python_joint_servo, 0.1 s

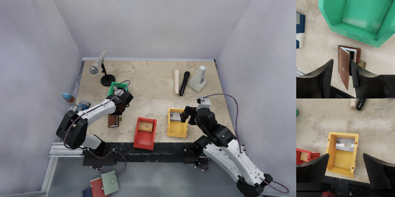R joints 34 23 36 -48 17 29, 172 -225 168, 80 20 -57, 7 -97 -24, 86. L joints -35 82 49 -49 -37 -35, 231 246 69, 43 41 -80, 13 -91 -39, 38. Camera -161 20 962, 48 -1 -87, 0 -100 1
right.servo_j([0.589, 0.408, 0.621, -0.841, 0.299, 0.506])
right.gripper.move(0.086)
left.servo_j([-0.619, 1.426, 0.847, -0.857, -0.642, -0.613])
left.gripper.move(0.038)

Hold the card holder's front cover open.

right.servo_j([0.616, 0.418, 0.623, -0.837, 0.319, 0.521])
right.gripper.move(0.085)
left.servo_j([-0.494, 1.227, 0.766, -0.832, -0.500, -0.467])
left.gripper.move(0.025)
